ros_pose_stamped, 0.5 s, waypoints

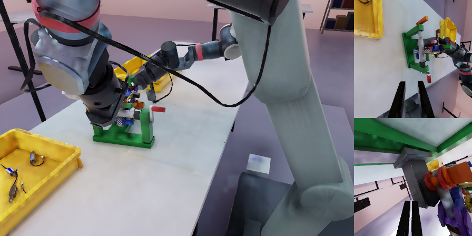R 438 -25 121, 46 81 -36, -74 58 36, 0. L 279 248 216, 26 -55 -79, 1 -82 58, 21. Camera -87 676 538, 33 -77 -54, -92 -39 -1
right_pose: {position: {x: 0.4376, y: -0.0251, z: 0.1211}, orientation: {x: -0.267, y: 0.779, z: 0.374, w: 0.427}}
right_gripper: {position: 0.0000}
left_pose: {position: {x: 0.2790, y: 0.2475, z: 0.2164}, orientation: {x: 0.945, y: 0.046, z: 0.124, w: 0.299}}
left_gripper: {position: 0.0210}

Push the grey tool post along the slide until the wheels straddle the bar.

right_pose: {position: {x: 0.4368, y: -0.0417, z: 0.1241}, orientation: {x: -0.270, y: 0.776, z: 0.373, w: 0.431}}
left_pose: {position: {x: 0.2791, y: 0.2477, z: 0.2164}, orientation: {x: 0.945, y: 0.044, z: 0.124, w: 0.300}}
left_gripper: {position: 0.0206}
